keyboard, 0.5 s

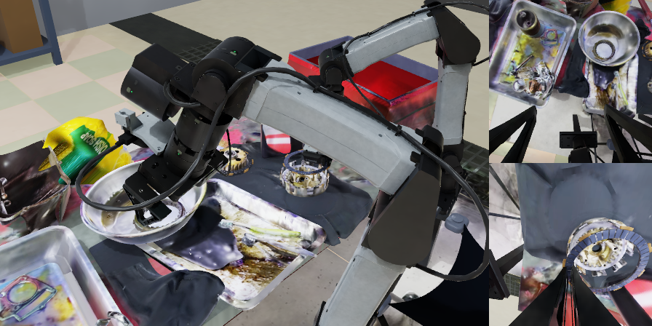R 199 656 950, 5 100 -4, -91 6 42, 8. L -111 431 534, -38 89 24, 54 0 84, 98. Camera 741, 0 57 82, 100 0 0

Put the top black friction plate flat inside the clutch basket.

R> a1 f14 l2 x8
